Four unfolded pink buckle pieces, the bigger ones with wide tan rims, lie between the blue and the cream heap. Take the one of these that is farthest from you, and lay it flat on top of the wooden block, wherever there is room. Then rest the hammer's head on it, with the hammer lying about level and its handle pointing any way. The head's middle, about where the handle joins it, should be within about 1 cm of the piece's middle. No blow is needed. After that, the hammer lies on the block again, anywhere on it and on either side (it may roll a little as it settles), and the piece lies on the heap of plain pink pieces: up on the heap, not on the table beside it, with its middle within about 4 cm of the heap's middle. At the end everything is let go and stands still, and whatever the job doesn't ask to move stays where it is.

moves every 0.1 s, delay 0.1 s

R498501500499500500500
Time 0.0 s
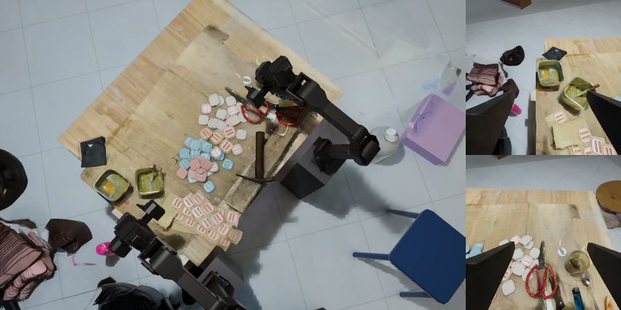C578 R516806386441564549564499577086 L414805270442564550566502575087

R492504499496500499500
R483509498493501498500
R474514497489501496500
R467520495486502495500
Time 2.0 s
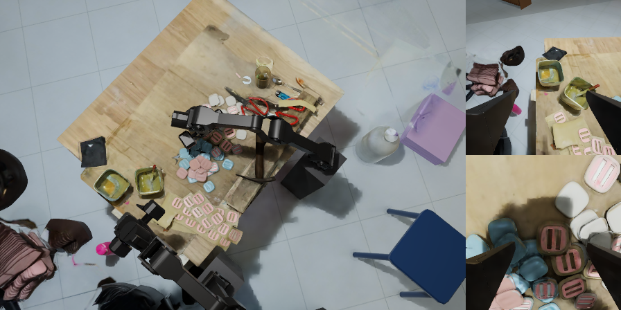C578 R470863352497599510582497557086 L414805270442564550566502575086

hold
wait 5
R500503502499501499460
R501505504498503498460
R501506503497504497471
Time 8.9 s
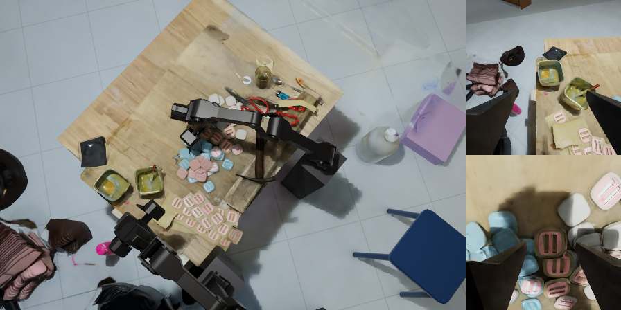C578 R470861355497600504569500572059 L414805270442564550566502575086

hold
hold
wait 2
R501503499499500498500
R503507498498501497500
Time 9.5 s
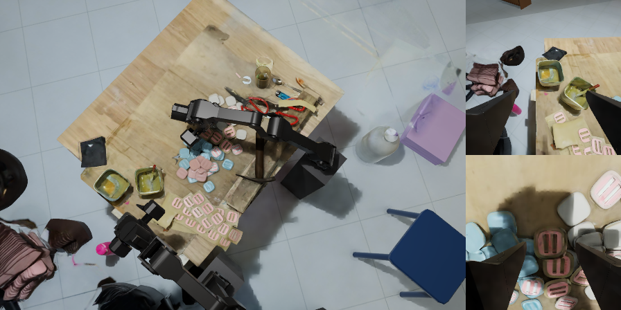C578 R470862355497600504569500572059 L414805270442564550566502575086

R502507497498501497500
R502508498498501497500
R502507498498500497500
R503506498
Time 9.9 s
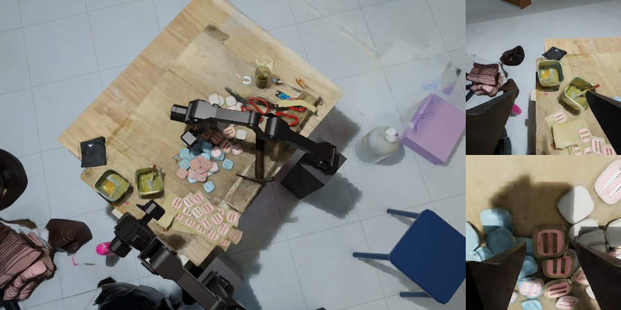C578 R471864354501600501570498571059 L414805270442564550566502575086

R502505498499500498500
R502505499
R501503499
R501504499
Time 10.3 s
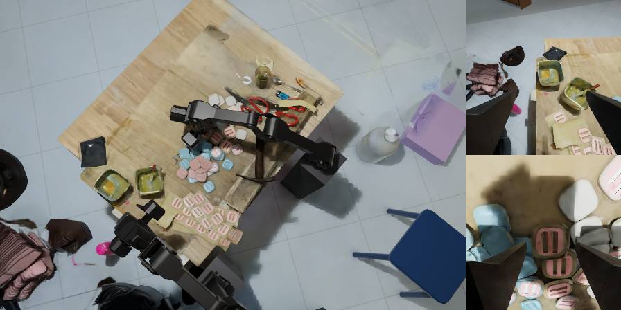C578 R472866354504600500570497571059 L414805270442564550566502575086

R500505499
R501505500
R501505500
R501504500
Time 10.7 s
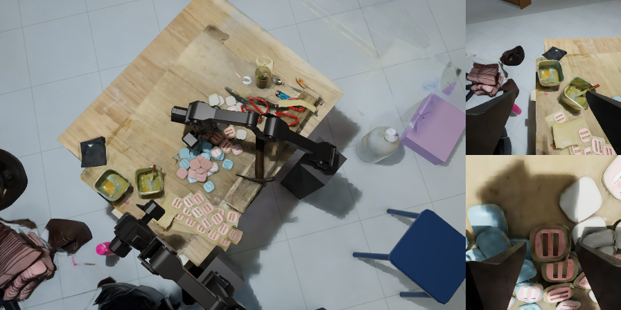C578 R472868354504600500570497571059 L414805270442564550566502575086

R500505499
R500505499
R500505500
R500505500
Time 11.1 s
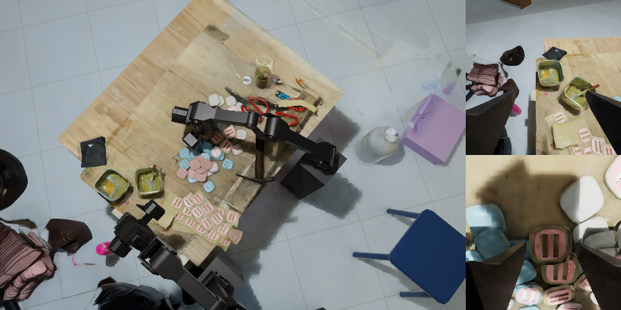C578 R472869354503600500570498571059 L414805270442564550566502575086

R501504500
R501503499
R501503499
R500504499
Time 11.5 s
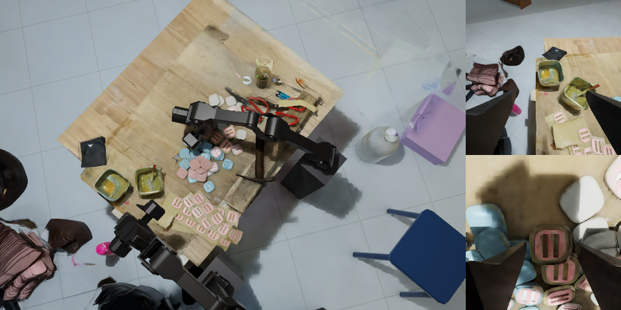C578 R472869354503600500570498571059 L414805270442564550566502575086

R501504500
R500503500
R500503499
R500503499
R501503500
R501503500
R501503499
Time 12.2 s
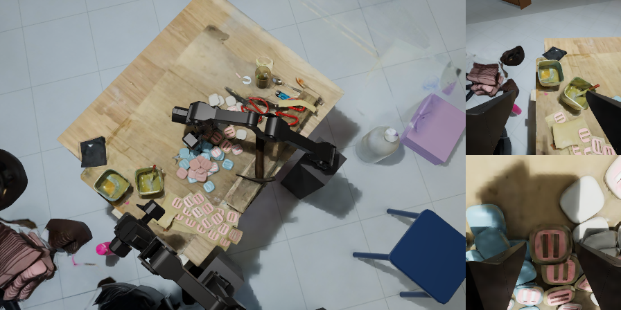C578 R472869354503600500570498571059 L414805270442564550566502575086

R500503499
R501503500
R501503500
R500503499
R501503499500500499495
R501503500500500499495
R500503499499500499495
R501502501500500499495
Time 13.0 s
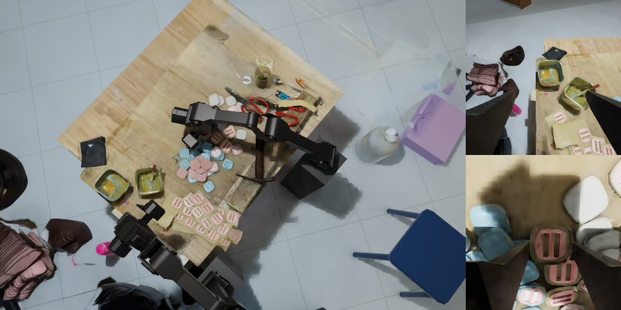C578 R471869353502600500570499571052 L414805270442564550566502575086

R501502500500500499495
R502503500500500499495
R502503501500501499495
R502503501500501499495
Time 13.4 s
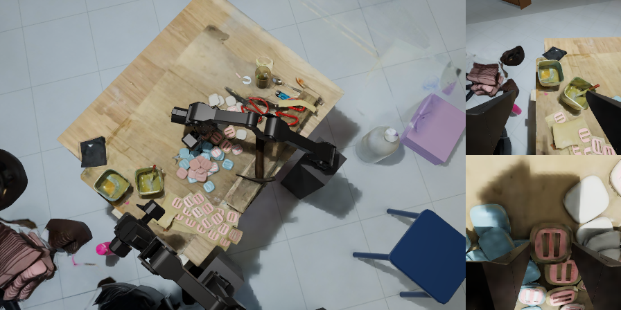C578 R471869353502600499570499571048 L414805270442564550566502575086

R502503501500500498508
R501502501
R501502501
R502503501
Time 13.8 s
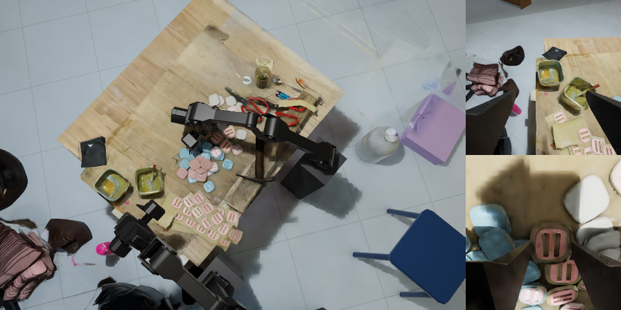C578 R471869353503600499570499571047 L414805270442564550566502575086

R502502501
R502502500
R501503500
R501502501
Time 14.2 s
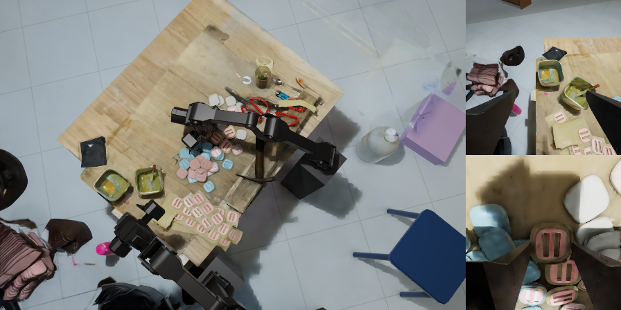C578 R471869353502600499570499571047 L414805270442564550566502575086

R501502501
R501502500
R501502500
R501502501
R502503501
R501502500
R501496500500500500500
R501490501500500502500
R500487500501500503500
R500488500
R498492500
R499496500
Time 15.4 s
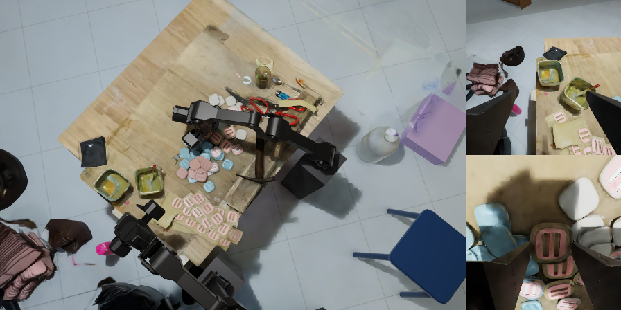C578 R472866353501600500571499571047 L414805270442564550566502575086

R499498499
hold
R499498500
R499498500
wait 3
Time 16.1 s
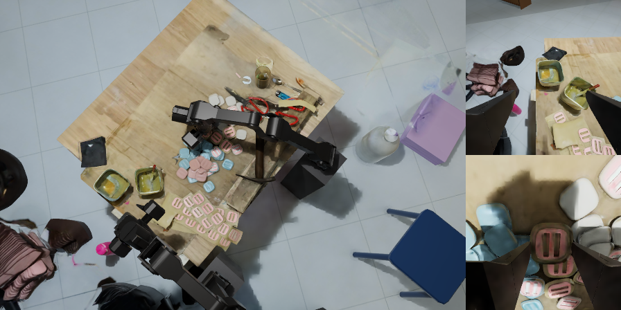C578 R472866353501600500570499571047 L414805270442564550566502575086

hold
R500499497500498500500
R502496489500493500500
R503492479500486501500
R506488469501478501500
R509486461501472502500
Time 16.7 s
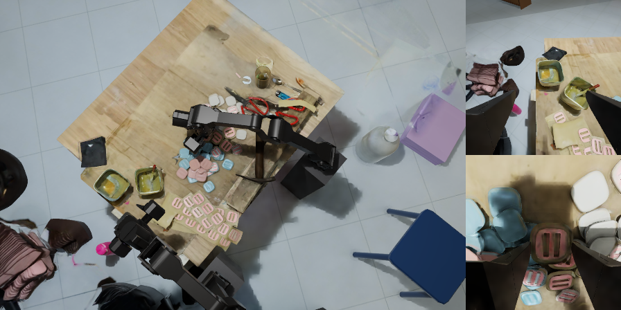C578 R473863348500600500561500580047 L414805270442564550566502575086

R513484454502467502500
R518483450502463503500
R523483448502460503500
R528485448502458503500
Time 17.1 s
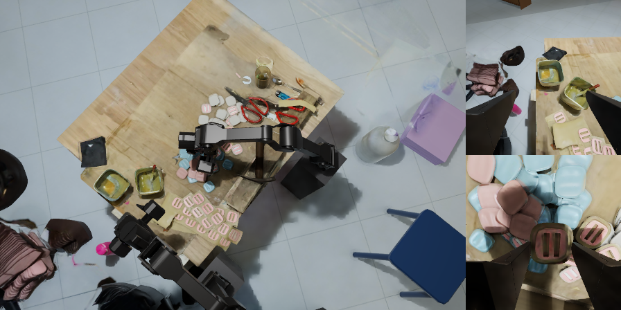C578 R478856329496600501517500599047 L414805270442564550566502575086

R533487451502458503500
R536489454502458503500
R537491459503459503500
R537494465503462503500
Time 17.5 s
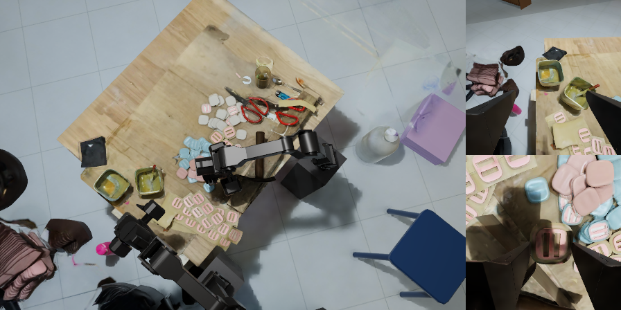C578 R491851310492600499459498591047 L414805270442564550566502575086

R535496471502465503500
R532498477502470503500
R527498482502475503500
R520499487501481502500
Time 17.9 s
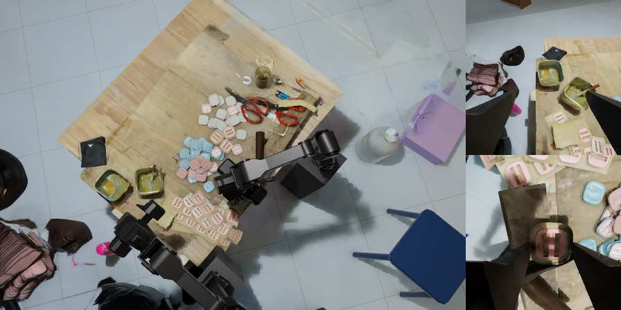C578 R505849298489599497423494563047 L414805270442564550566502575086

R512500493501489501500
R505500498500496500500
hold
hold
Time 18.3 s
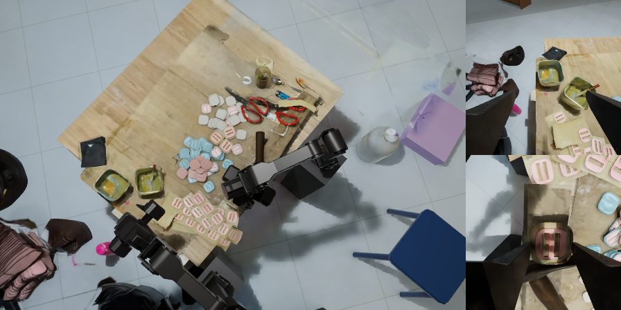C578 R509849296489599496415492552047 L414805270442564550566502575086

hold
hold
R500504499500498500500
R500508499500497501500
R501510500500497500500
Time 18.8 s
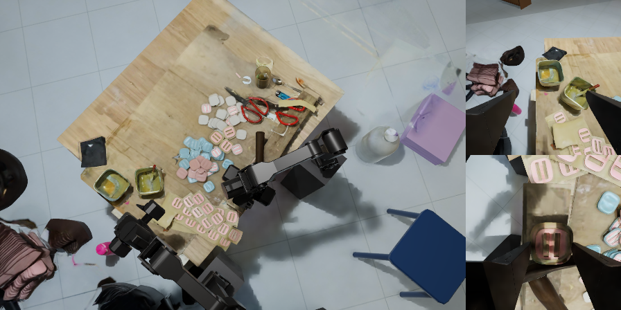C578 R509849296488599496414492551047 L414805270442564550566502575086

R500508500
R501507499500498500500
R501508499501498500500
R501507500501498500500
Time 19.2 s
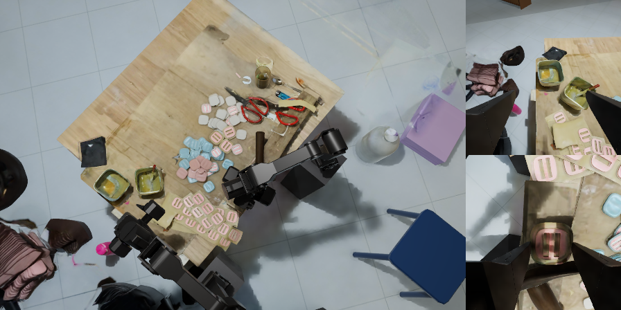C578 R509853296488599495413492548047 L414805270442564550566502575086

R500505501500498500500
R500505500
R501505500500498500500
R501505500
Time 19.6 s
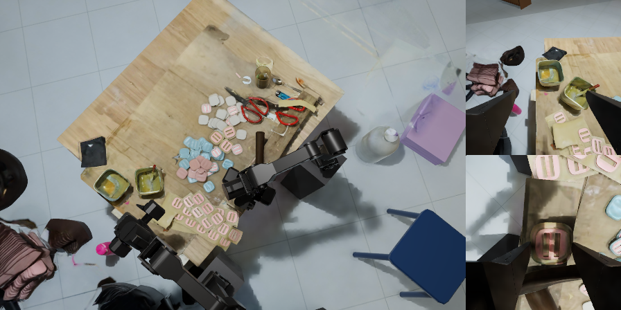C578 R509854296488599495412492546047 L414805270442564550566502575086

R500505500
R500505500
R501505500
R501506501
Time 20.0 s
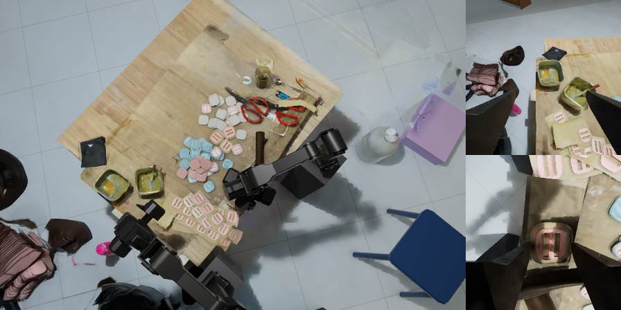C578 R509856295488599495411491545047 L414805270442564550566502575086

R500506500
R500505500
R500505500
R501504500
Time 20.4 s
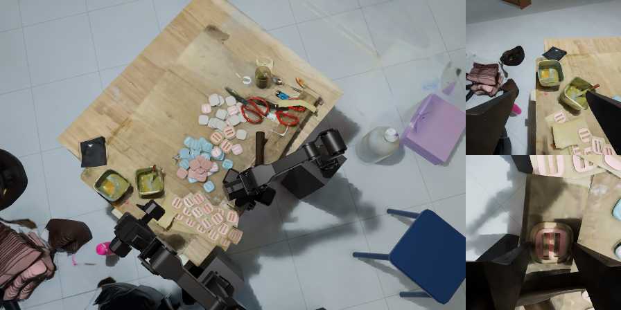C578 R509858295488599495411491545047 L414805270442564550566502575086

hold
hold
hold
hold
R500494501500501499514
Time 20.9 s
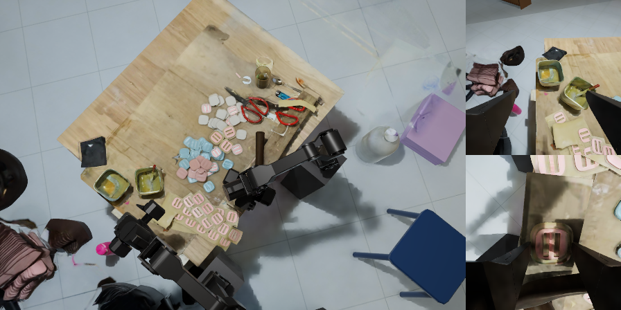C578 R510859295488599495411491545047 L414805270442564550566502575086

R500488500500500500510
R500485500
R500491500
R499490500
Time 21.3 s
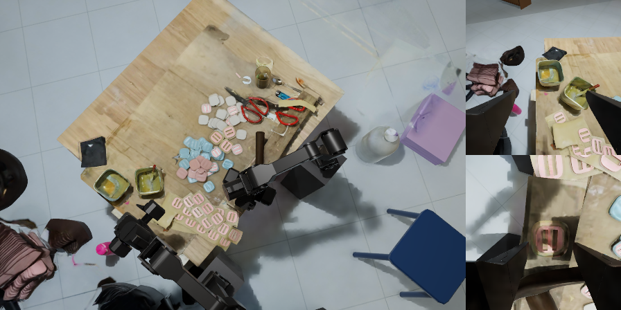C578 R510855295489599495411492545056 L414805270442564550566502575086

R500488501
R500484501
R501486501
R500493501
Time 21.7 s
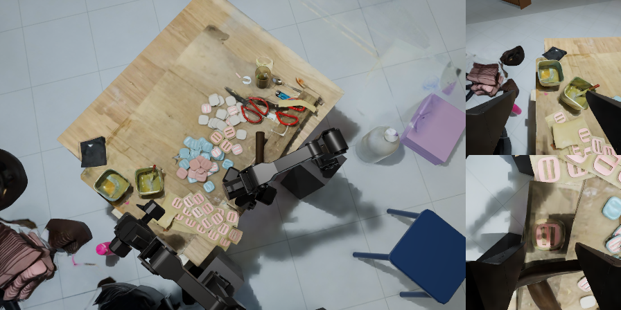C578 R510850295489599495411492545058 L414805270442564550566502575086

R500498501
hold
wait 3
R501500503501499499500
R504500509502495498500
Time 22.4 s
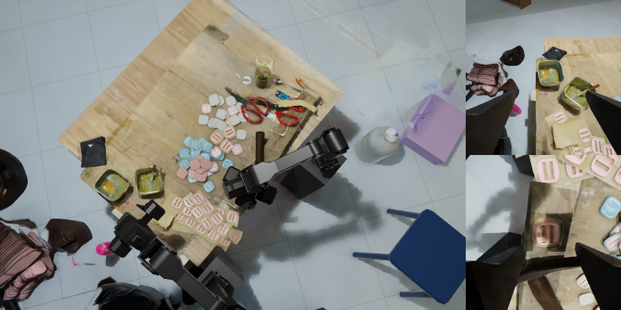C578 R510849296489599495411492545058 L414805270442564550566502575086

R508499517503490498500
R512500524504486497500
R515500527504483495500
R518500527504481494500
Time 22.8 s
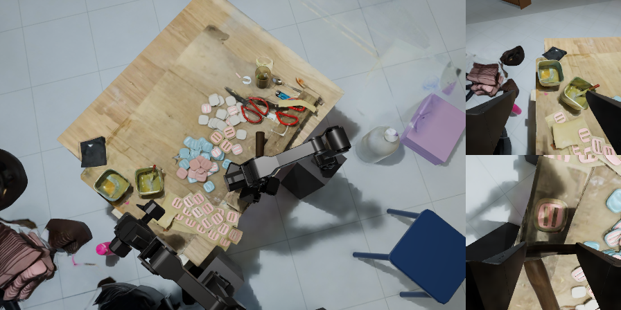C578 R513849303493600498405494531058 L414805270442564550566502575086

R519499526504482495500
R518499523503484495500
R514500517501487496500
R509500510500491497500
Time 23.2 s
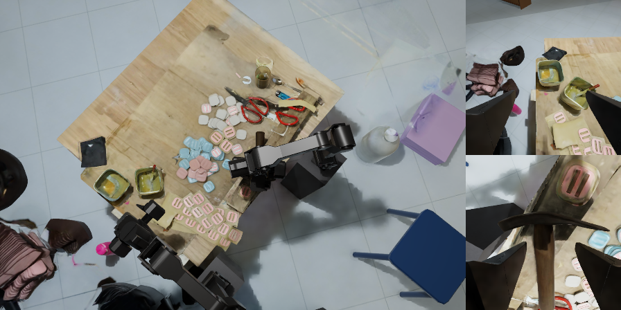C578 R520848313501600501400501508058 L414805270442564550566502575086

R504500504500497499500
hold
hold
hold
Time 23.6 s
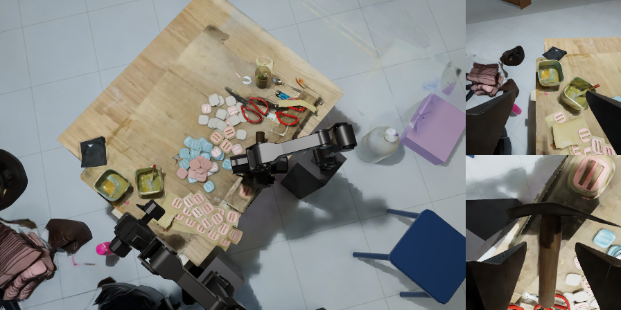C578 R522848315503600501400503503058 L414805270442564550566502575086

hold
R500503500
R500506500
R500508500
R500507500500501500500
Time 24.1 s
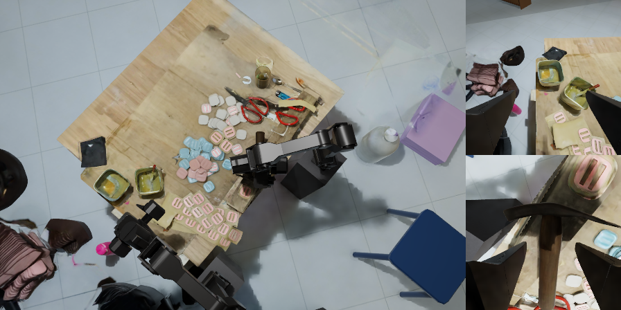C578 R522850315502600501400502503058 L414805270442564550566502575086

R500506500
R500506500
R500505500500501500500
R500505500
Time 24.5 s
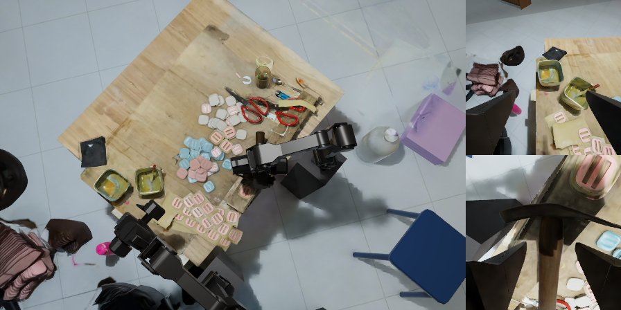C578 R522852315502600501400502504058 L414805270442564550566502575086

R499505500
R500505500500501500500
R500505500
R500505500
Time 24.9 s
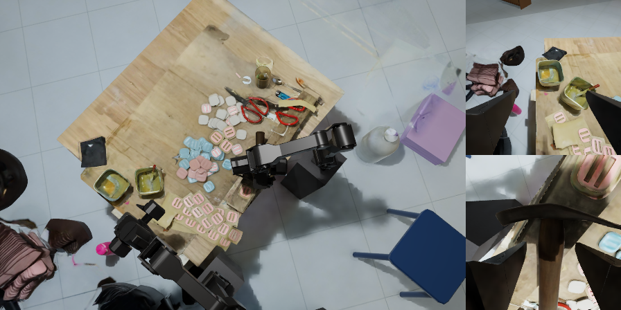C578 R522854315502600501400502505058 L414805270442564550566502575086

R499504500
R500505500500501500500
R501505500
R500505500
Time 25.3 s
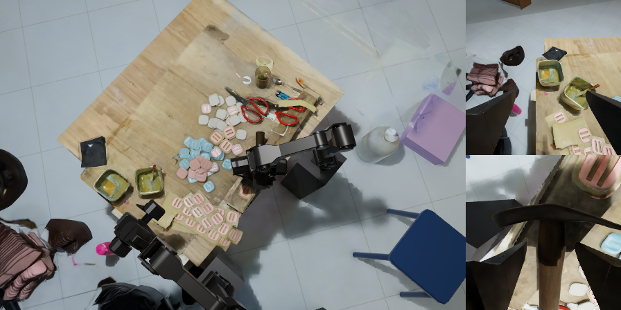C578 R522856315502600501400502506058 L414805270442564550566502575086

R500503500
hold
hold
hold
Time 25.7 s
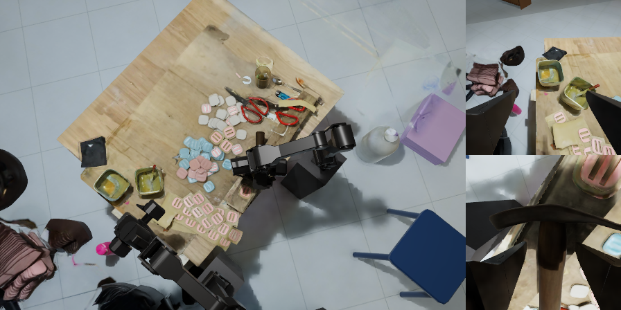C578 R522857315502600501400502506058 L414805270442564550566502575086

hold
R500500500500501500460
R500500500500501500460
R500500500500500500460
R500500500500500500471
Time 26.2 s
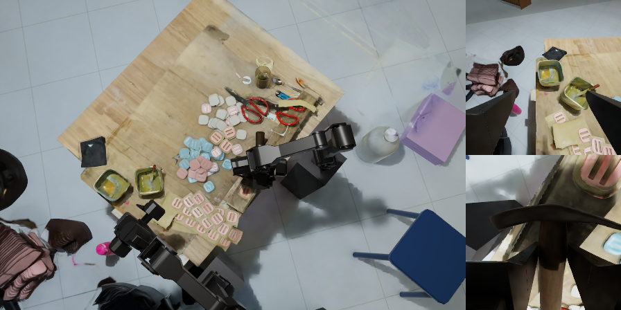C578 R522857315502600501400502507029 L414805270442564550566502575086

R500500500500500500471
R500500500500500500471
R500494500
R500488500
R499484500
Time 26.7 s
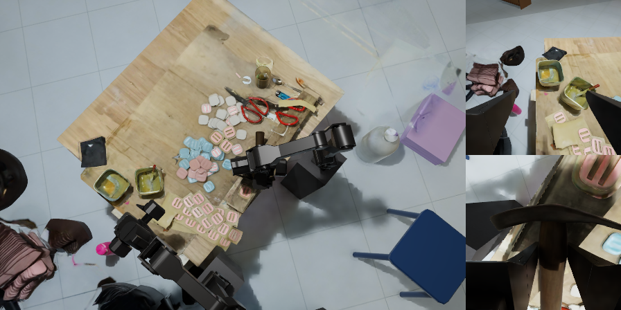C578 R522856315502600501400502507029 L414805270442564550566502575086

R499486500
R499492500
R499497500
hold
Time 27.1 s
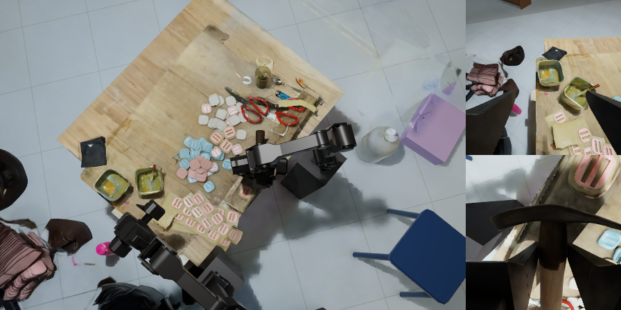C578 R522852315503600501400503507029 L414805270442564550566502575086

hold
R497499497501502500490
R488499490502505501490
R480500480503509501490
R476502475503511501490
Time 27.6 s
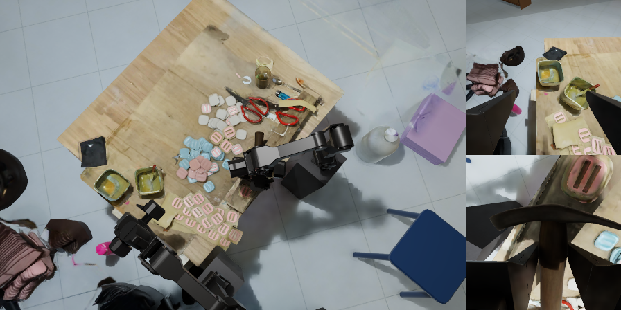C578 R519852312503600503401502511029 L414805270442564550566502575086

R478503475503511502490
R485502482502508502490
R494501492501503501490
R498500499
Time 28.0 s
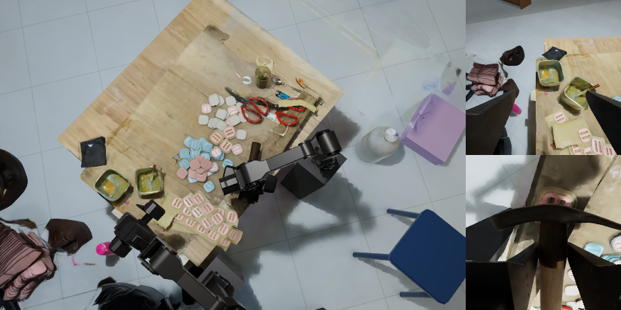C578 R512853304501600506403500523029 L414805270442564550566502575086

hold
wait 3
R500501500
R500504499
R500505500
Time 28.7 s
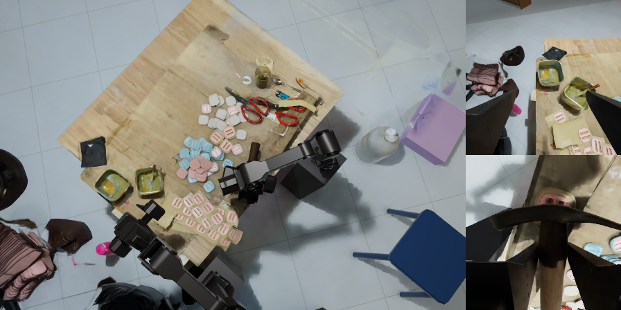C578 R512854304501600506403500523029 L414805270442564550566502575086

R500505501
R501505501
R501505500
R501505500
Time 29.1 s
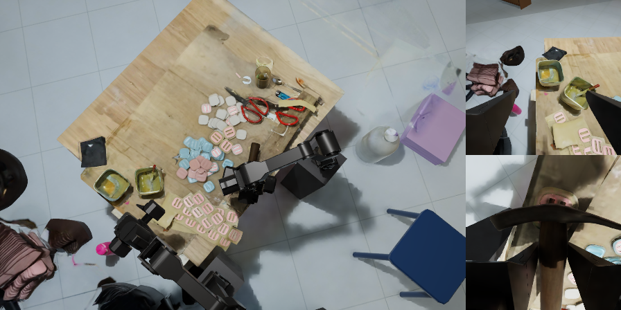C578 R512855304501600506403499523029 L414805270442564550566502575086

R500505500
R500505500
R501506500
R501506500
